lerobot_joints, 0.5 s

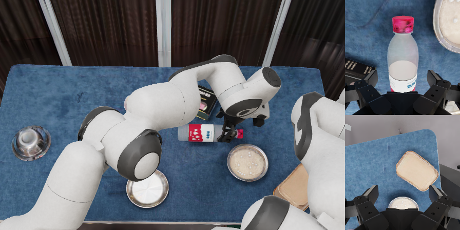R joints -15 -22 -21 -147 -10 126 27, 328 -496 241, 0 0 -100, -98 18 0, 85. L joints -33 51 -22 -76 31 104 -17, 483 -213 68, 0 36 -93, -100 2 0, 85. Camera -204 -56 1359, 50 0 -87, 0 -100 0
{"right_j1.pos": -14.6, "right_j2.pos": -22.3, "right_j3.pos": -21.4, "right_j4.pos": -147.3, "right_j5.pos": -10.0, "right_j6.pos": 126.0, "right_j7.pos": 26.7, "right_grip.pos": 100, "left_j1.pos": -32.6, "left_j2.pos": 50.6, "left_j3.pos": -22.0, "left_j4.pos": -76.3, "left_j5.pos": 31.4, "left_j6.pos": 104.4, "left_j7.pos": -17.1, "left_grip.pos": 100}

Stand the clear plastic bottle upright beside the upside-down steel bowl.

{"right_j1.pos": -14.6, "right_j2.pos": -22.3, "right_j3.pos": -21.4, "right_j4.pos": -147.3, "right_j5.pos": -10.0, "right_j6.pos": 126.0, "right_j7.pos": 26.7, "right_grip.pos": 100, "left_j1.pos": -31.2, "left_j2.pos": 50.6, "left_j3.pos": -21.4, "left_j4.pos": -81.0, "left_j5.pos": 32.0, "left_j6.pos": 109.8, "left_j7.pos": -17.7, "left_grip.pos": 100}
